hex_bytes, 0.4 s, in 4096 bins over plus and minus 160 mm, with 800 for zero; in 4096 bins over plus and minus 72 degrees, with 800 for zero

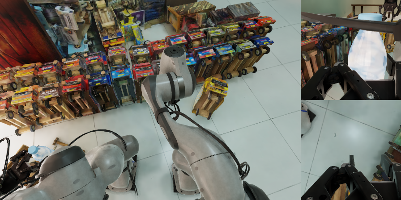R 81 761 414, 0 100 0, -60 0 80, 49. L -441 726 149, 63 10 77, 77 0 -63, 60. Camera 1142, 0 88 48, 100 0 0

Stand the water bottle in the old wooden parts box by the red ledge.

8008008008008008006E476A8505958CC8007F2C3E
